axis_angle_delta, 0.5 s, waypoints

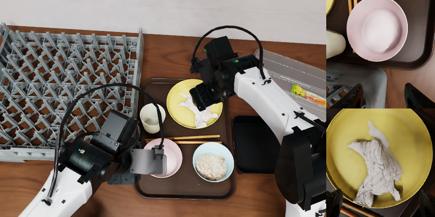R 439 -55 110, 25 17 -95, 53 -85 -2, 75. L 213 128 156, 28 -26 -93, -96 -8 -26, 40. Camera 15 54 846, 46 2 -89, 7 -100 1

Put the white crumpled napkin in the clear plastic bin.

right position: -0.7 0.1 -1.0; rotation: -0.72 0.40 -0.57 1.4; gripper: 7.5
left position: 0.0 -3.3 -2.2; rotation: 0.60 0.27 -0.76 14.0; gripper: 3.6
